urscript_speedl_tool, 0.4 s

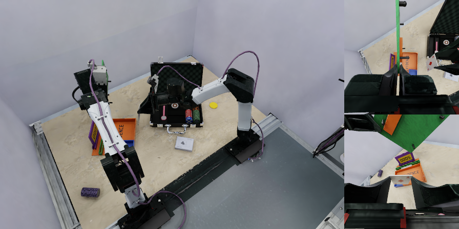R -144 779 653, -99 11 -6, -1 44 90, 62. L -300 673 616, -16 58 80, 99 13 10, 5. Camera 980, 1 78 62, 100 -1 0

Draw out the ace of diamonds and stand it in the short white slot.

speedl(in_tool([-0.059, -0.022, 0.055, -0.03, -0.03, -0.49]), a=5) # right
rq_move(122) # right
speedl(in_tool([-0.072, -0.040, -0.084, -0.09, -0.48, -0.03]), a=5) # left
rq_move(255) # left
